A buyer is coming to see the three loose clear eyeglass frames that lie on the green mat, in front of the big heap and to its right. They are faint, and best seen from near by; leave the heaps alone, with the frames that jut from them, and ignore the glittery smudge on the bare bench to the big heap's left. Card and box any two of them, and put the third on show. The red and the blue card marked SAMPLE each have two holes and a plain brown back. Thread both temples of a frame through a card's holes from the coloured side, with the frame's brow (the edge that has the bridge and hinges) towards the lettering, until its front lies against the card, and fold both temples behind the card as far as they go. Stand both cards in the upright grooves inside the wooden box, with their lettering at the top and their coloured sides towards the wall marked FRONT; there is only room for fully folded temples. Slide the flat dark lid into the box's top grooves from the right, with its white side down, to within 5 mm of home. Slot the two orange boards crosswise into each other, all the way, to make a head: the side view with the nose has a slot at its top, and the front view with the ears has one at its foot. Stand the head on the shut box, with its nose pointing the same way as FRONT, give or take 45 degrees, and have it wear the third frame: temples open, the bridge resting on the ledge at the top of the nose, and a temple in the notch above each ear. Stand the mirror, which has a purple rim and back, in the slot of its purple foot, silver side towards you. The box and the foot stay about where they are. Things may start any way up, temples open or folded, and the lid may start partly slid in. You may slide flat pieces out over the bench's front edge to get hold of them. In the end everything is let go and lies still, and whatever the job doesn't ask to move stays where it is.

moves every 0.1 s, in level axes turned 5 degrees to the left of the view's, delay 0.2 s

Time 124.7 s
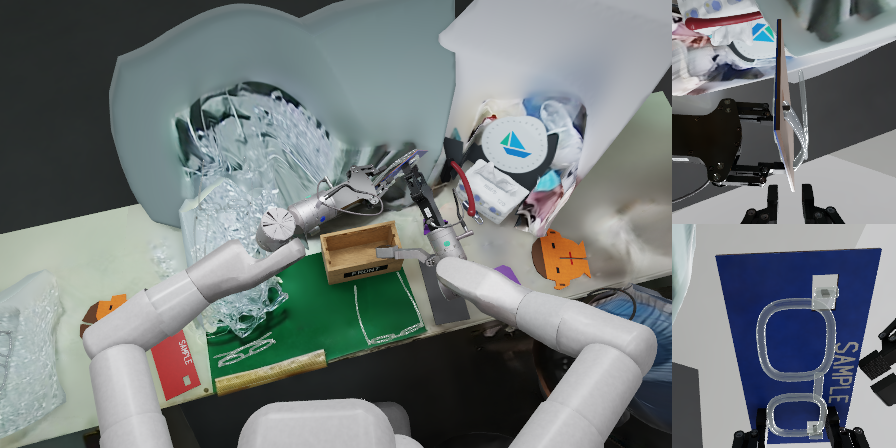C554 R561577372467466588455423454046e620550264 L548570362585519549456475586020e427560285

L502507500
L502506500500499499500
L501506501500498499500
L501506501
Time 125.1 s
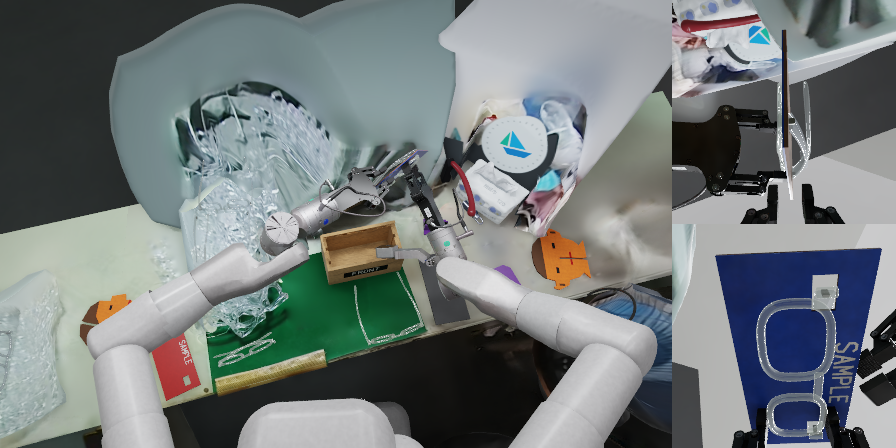C554 R561577372467466588455423454046e620550264 L549572363584518552452477585020e428562285

L502505500499499499500
L501505501
L501505501500499500500
L501504502
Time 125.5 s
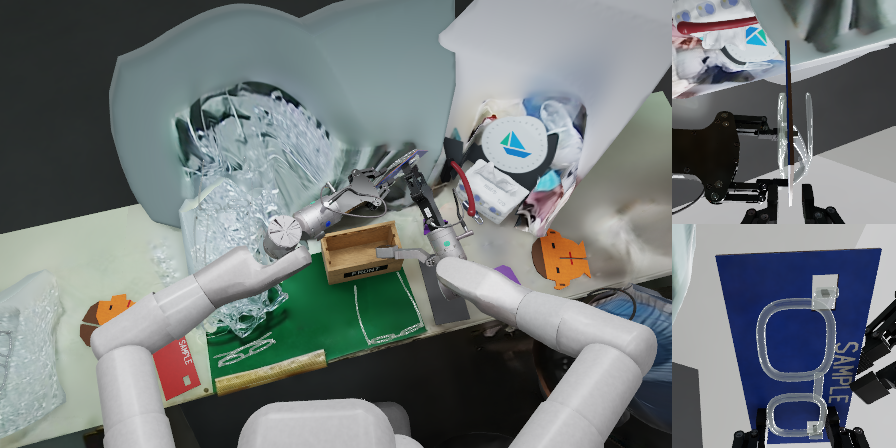C554 R561577372467466588455423454046e620550264 L550574363583517553451478584020e428563285

L502504502
L502505502
L502505502
L502505502
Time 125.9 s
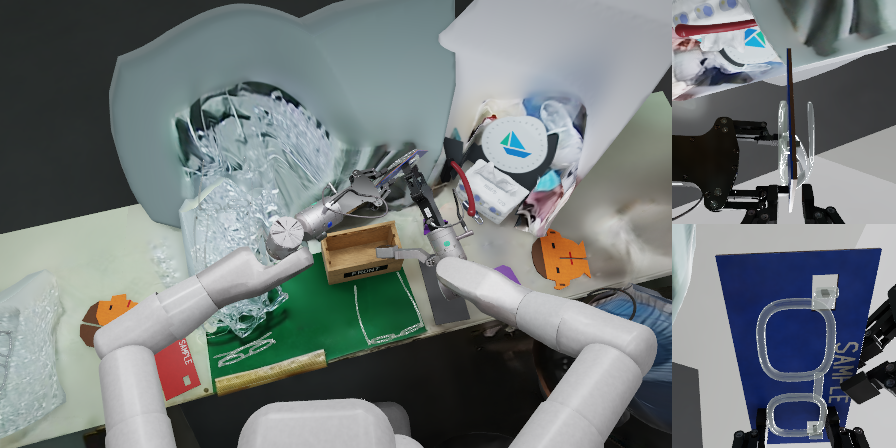C554 R561577372467466588455423454046e620550264 L550575364583517554450478584020e429564285

L501504501
L501502500499500500481
L500502500499500500481
L500501500500500500490
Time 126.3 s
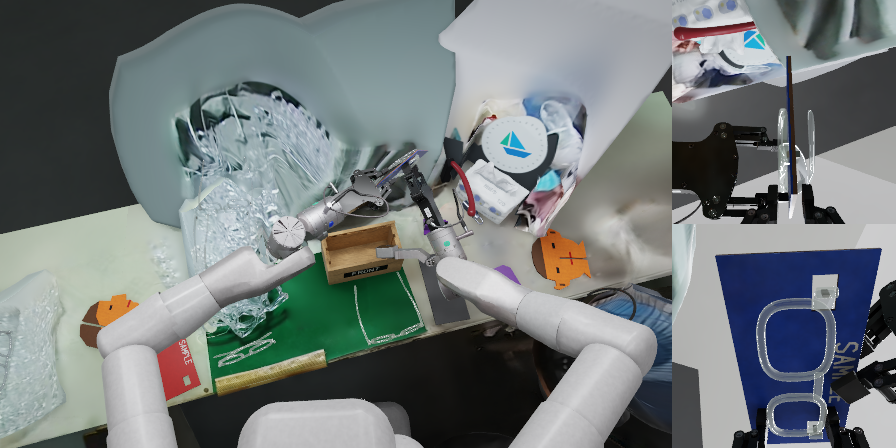C554 R561577372467466588455423454046e620550264 L551576365583517554450478584011e430564285

hold
hold
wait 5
R500499500500500500514
R500499500500500500513
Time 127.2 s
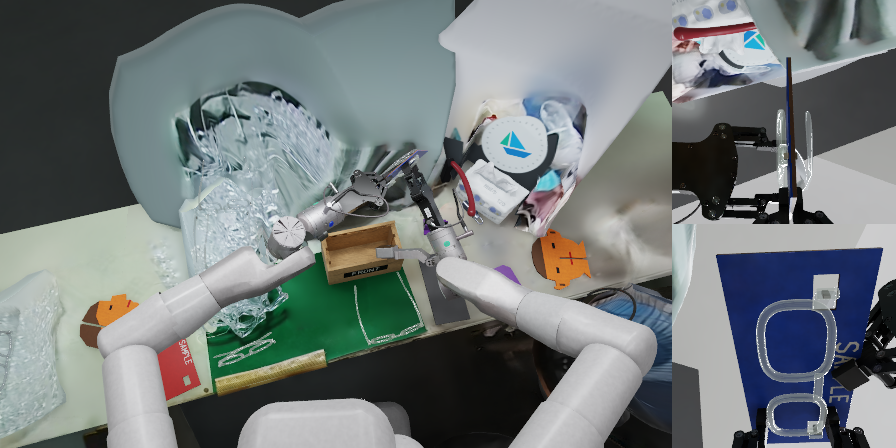C554 R561577372467466588455423454046e620550264 L551577365583517554450478584002e430564285

R500499500501500500511
hold
hold
hold
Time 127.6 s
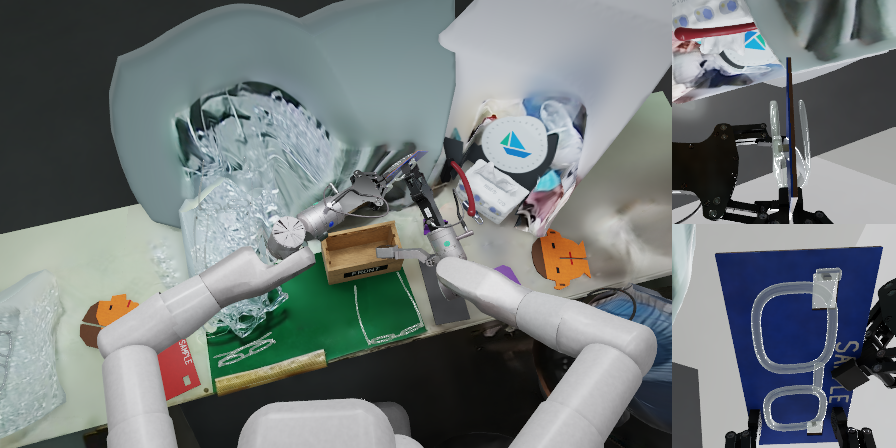C554 R561577372467466588455424454058e620550264 L551577365583517554450479584002e430564285

hold
R502502495
R504504490
R505506486
R506508486
R506506485
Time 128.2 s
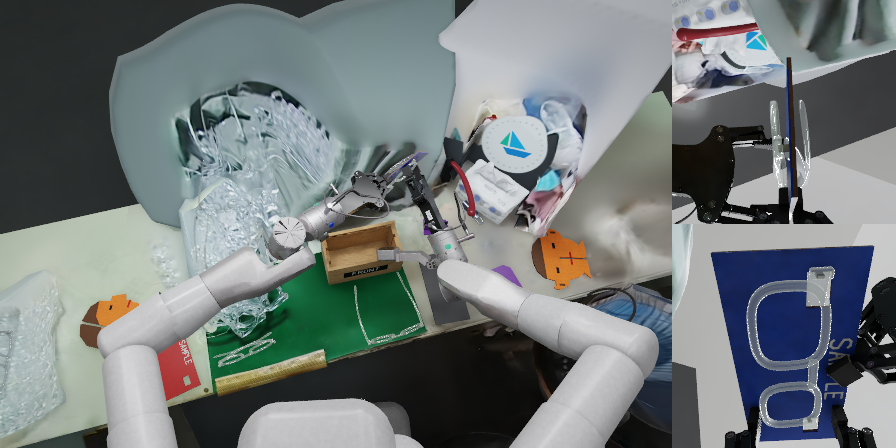C554 R562577369467465588455424453058e621550263 L551577364583517553450478584003e430564285

R505503485
R505501485
R505500485
R504500490
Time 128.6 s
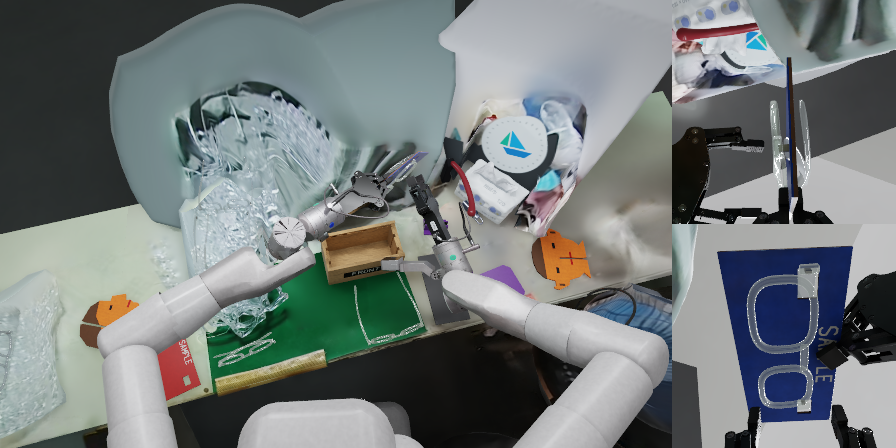C554 R564579363467465588455424453058e624550259 L551577365583517554450478584003e430564285

R502496491 L498502499499501502499
R501492489 L496504497497502504498
R502491488 L495504497497502504498
R502490489 L495504496498502504498
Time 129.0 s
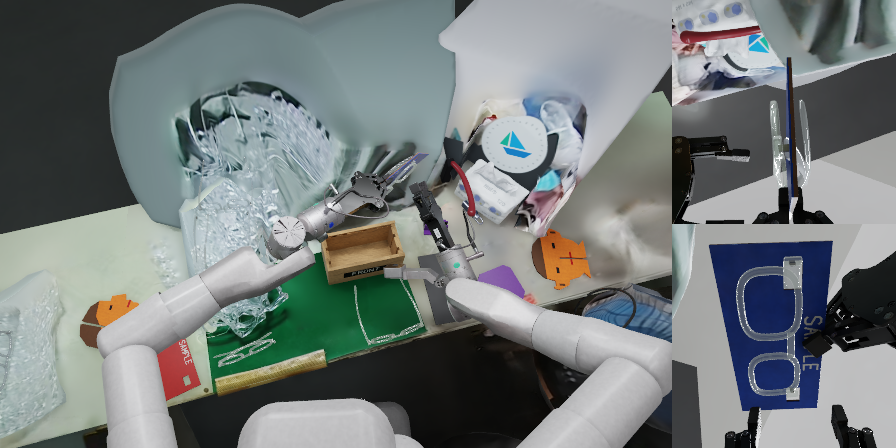C554 R564577359467466588455424453058e626548257 L550578364583521552452479585003e430564285

R502490489 L495505495497503505498
R502490488 L495504496497503504498
R502492490 L496503498498502503498
R502492490 L495505498497502504498
